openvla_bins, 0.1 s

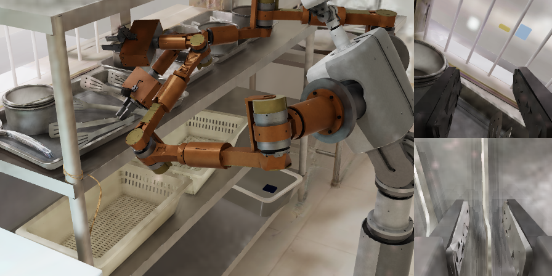R -262 -71 1760, -63 78 1, -49 -40 78, 18. L -296 -285 1716, -96 -3 29, 21 -78 59, 28. Base. Camera 771, 0 -89 -46

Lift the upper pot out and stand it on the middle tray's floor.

128 129 128 128 128 128 53 128 128 128 128 128 128 85 128 128 128
